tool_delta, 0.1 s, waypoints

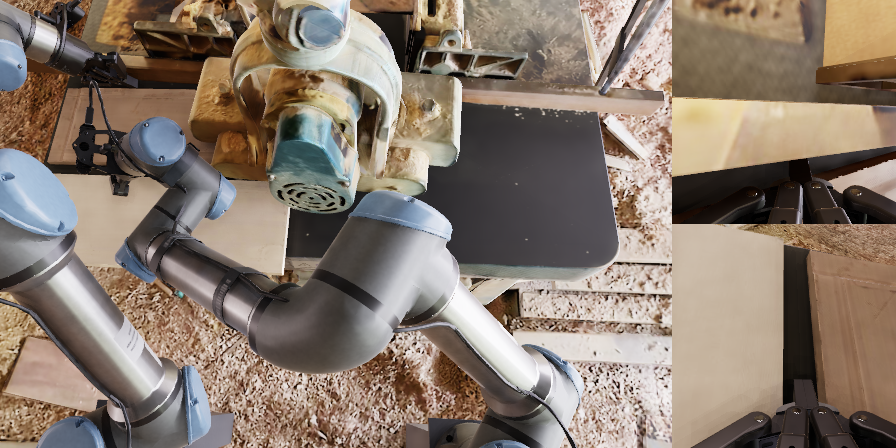R -482 862 447, -63 74 22, 5 -25 97, 0. L -475 858 659, 55 83 12, 83 -55 -4, 0. Camera 878, -3 94 35, 100 3 0

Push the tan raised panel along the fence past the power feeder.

R483500480500494499500 L499523514500500500500
